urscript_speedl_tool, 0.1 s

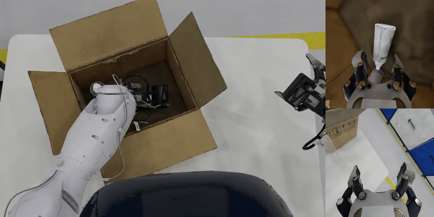R 317 829 321, -50 41 76, 57 -51 65, 107. L -91 1053 322, 13 92 37, 3 37 -93, 70. Camera 1089, 0 96 27, 100 0 0

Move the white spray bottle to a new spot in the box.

speedl(in_tool([0.000, 0.000, 0.000, 0.00, 0.00, 0.00]), a=5) # right
rq_move(0) # right
speedl(in_tool([-0.006, 0.004, 0.003, 0.00, -0.03, -0.01]), a=5) # left
rq_move(184) # left
